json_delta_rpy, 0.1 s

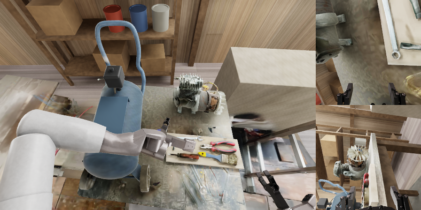R 244 -486 28, 96 28 -3, 0 -13 -99, 70. L 445 -18 118, 59 -17 -79, -74 27 -62, 70. Camera 145 3 800, 54 3 -84, 2 -100 -2

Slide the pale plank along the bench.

{"right": {"position": {"x": 0.2, "y": -0.2, "z": -0.8}, "rotation": {"roll": 0.4, "pitch": 0.0, "yaw": 0.0}}, "left": {"position": {"x": -0.9, "y": -0.4, "z": -2.5}, "rotation": {"roll": 0.5, "pitch": -0.2, "yaw": -0.5}}}
